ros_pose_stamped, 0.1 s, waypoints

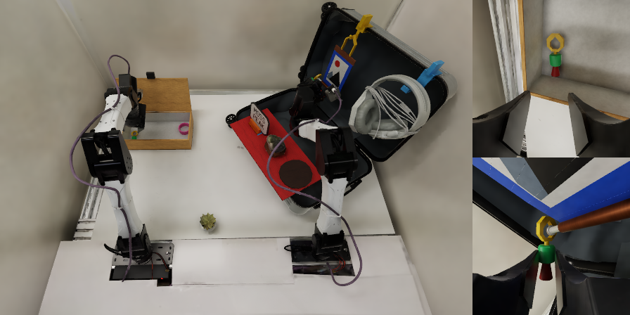R 616 -326 217, 82 -57 7, -31 -54 -78, 19. L 470 405 109, 33 31 -89, 9 -95 -29, 47. Camera -180 5 950, 52 -2 -86, -2 -100 2
right_pose: {position: {x: 0.6161, y: -0.3258, z: 0.2174}, orientation: {x: -0.496, y: 0.469, z: -0.723, w: 0.107}}
right_gripper: {position: 0.0194}
left_pose: {position: {x: 0.4696, y: 0.4046, z: 0.1090}, orientation: {x: -0.973, y: -0.018, z: -0.172, w: 0.155}}
left_gripper: {position: 0.0474}

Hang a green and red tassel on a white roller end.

right_pose: {position: {x: 0.6119, y: -0.3254, z: 0.2136}, orientation: {x: -0.491, y: 0.480, z: -0.722, w: 0.092}}
right_gripper: {position: 0.0000}
left_pose: {position: {x: 0.4697, y: 0.4038, z: 0.1088}, orientation: {x: -0.973, y: -0.016, z: -0.172, w: 0.153}}
left_gripper: {position: 0.0483}
